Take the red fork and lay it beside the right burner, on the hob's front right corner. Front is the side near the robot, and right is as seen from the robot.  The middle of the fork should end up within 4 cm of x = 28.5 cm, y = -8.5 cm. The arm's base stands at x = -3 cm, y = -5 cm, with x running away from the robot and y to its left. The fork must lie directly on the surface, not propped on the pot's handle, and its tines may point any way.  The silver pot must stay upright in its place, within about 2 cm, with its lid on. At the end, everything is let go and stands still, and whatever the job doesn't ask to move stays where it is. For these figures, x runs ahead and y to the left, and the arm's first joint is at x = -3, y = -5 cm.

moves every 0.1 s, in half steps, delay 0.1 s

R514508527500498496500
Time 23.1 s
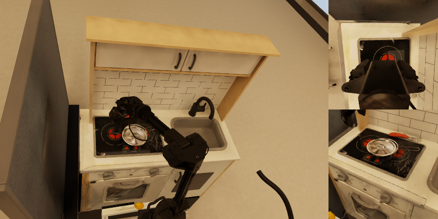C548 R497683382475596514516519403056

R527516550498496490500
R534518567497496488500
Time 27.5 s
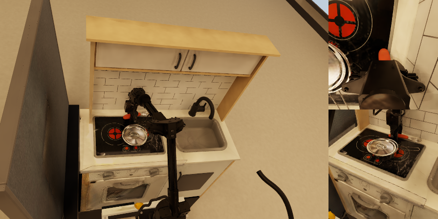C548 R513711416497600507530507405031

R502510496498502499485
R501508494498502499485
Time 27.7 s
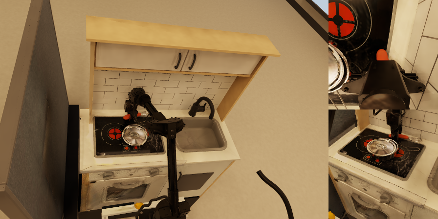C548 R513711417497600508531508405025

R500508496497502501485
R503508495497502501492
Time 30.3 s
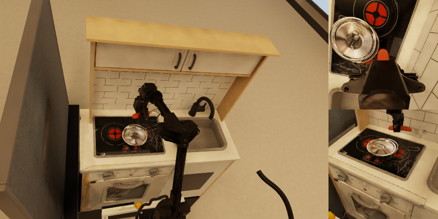C548 R522694406496600505547506412022

R548494465505482503490
R551500453505474504490
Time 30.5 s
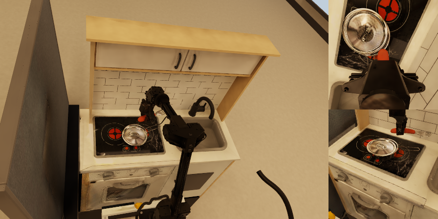C548 R527693402495600507554508416022

R546500460503482504490
R541504460505484504490
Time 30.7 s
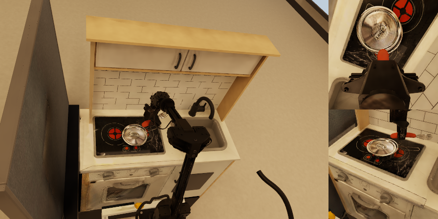C548 R531693397493600506562509422022

R544516450505476504490
R540514457504482502490
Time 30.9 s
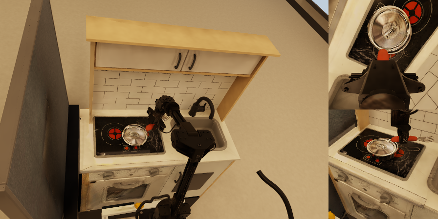C548 R535694393491599507569512428022

R532528464505482503490
R526540464505476503490
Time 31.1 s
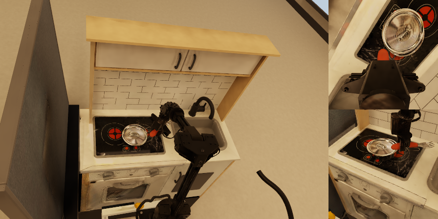C548 R538695389490599508574513434022

R523542465501482503490
R515538478501486503490
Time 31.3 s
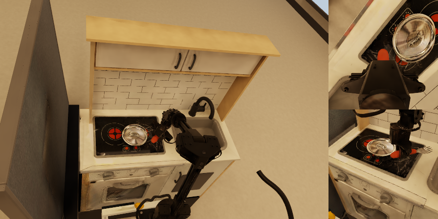C548 R540699386488599508579514440022

R509538486501488503490
R504536491501490503490
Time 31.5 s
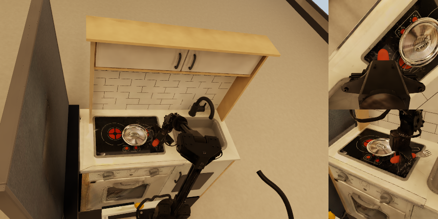C548 R541702384486599510583517447022

R502536490498492499490
R502532490496494500490
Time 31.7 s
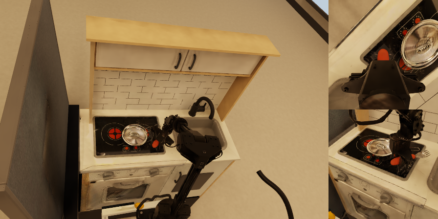C548 R542704384485598511585518450022

R502528492
R503528495
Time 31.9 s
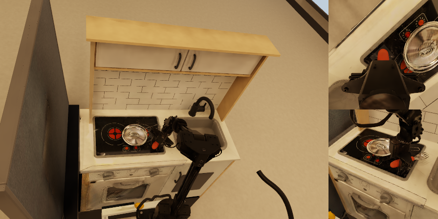C548 R541706383485598510586518452022

R503528493
R503528493
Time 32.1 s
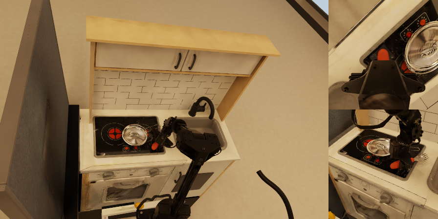C548 R541707384485598510586518452022

R503526493
R503520493
